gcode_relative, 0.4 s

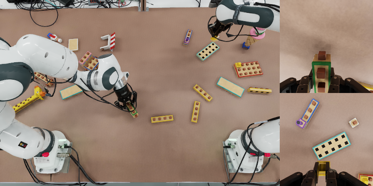R 582 -398 199, 0 0 -100, 22 -98 0, 17. L 190 89 42, -49 -30 -82, 54 -84 -1, 32. Camera -89 23 1038, 35 1 -94, 0 -100 -1

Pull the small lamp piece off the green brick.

T1 G91 G1 X-2.2 Y-12.6 Z-9.4 A-3.1 B0.0 C-8.8 S0.0
T2 G91 G1 X4.1 Y1.9 Z-9.1 A7.5 B-12.8 C-1.5 S0.0
